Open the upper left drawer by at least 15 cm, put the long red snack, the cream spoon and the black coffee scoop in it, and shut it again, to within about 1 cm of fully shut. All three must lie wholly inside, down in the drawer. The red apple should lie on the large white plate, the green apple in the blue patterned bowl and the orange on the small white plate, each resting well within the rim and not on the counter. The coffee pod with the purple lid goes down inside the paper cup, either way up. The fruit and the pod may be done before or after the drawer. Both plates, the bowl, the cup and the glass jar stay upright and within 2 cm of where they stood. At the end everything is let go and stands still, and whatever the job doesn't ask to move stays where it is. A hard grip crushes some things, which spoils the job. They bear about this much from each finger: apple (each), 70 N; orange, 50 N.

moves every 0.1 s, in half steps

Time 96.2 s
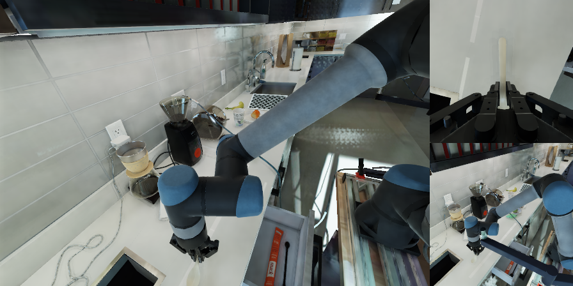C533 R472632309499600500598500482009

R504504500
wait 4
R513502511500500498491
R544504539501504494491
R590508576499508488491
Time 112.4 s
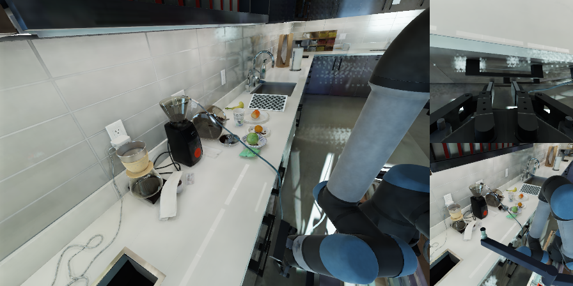C533 R533652323475585547543466584028

R593432458
R580450470
R554470484
R525486495
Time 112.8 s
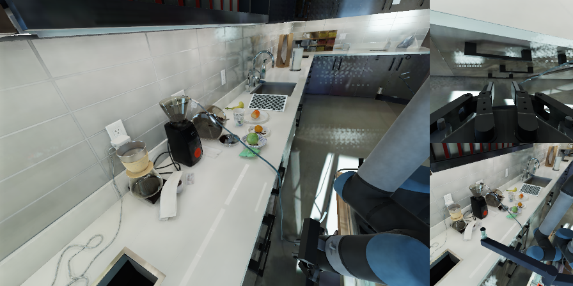C533 R546644318476585547544466583028

R508496499
hold
hold
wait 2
R502498500500500498540
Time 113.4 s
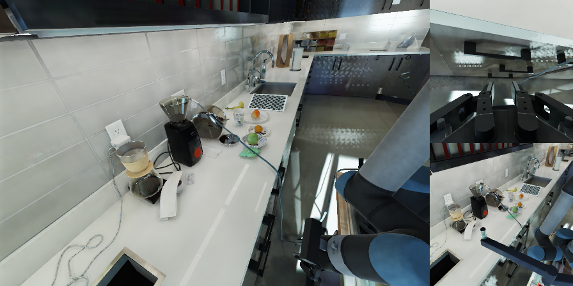C533 R546644318476585547543466583029

R502498500500500498540
R500498500500500500540
R500498498500500500540
R500498500500500500532
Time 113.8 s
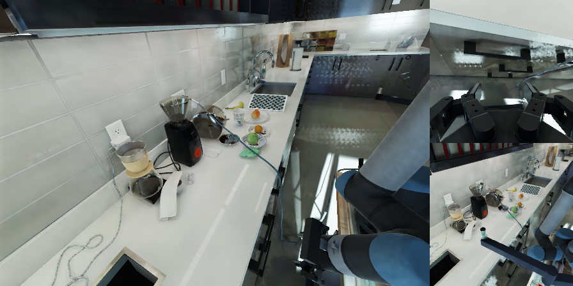C533 R546643318477585547543466583070

R500498500500500500520
R500500500500500500509
hold
hold
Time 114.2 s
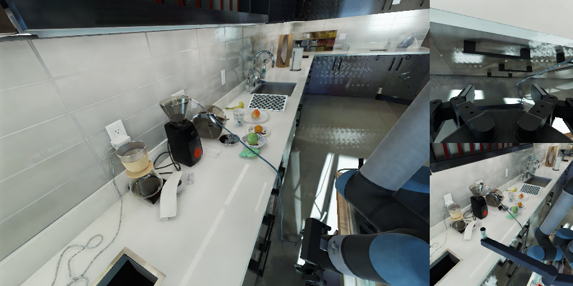C533 R546643318477585547543465583085

hold
hold
hold
hold
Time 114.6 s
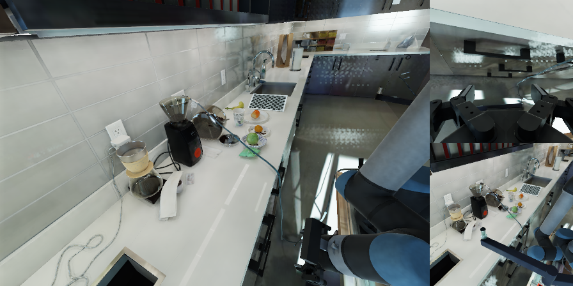C533 R546643318477585547543465583085

hold
hold
hold
hold
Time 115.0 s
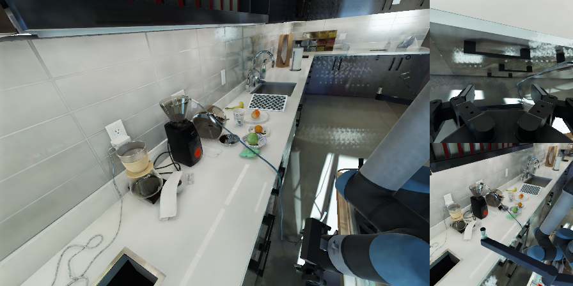C533 R546643318477585547543465583085

hold
hold
hold
hold
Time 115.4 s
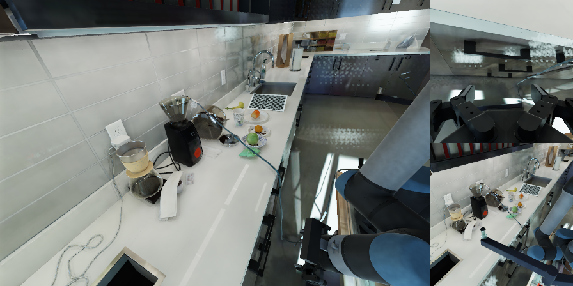C533 R546643318477585547543465583085

done
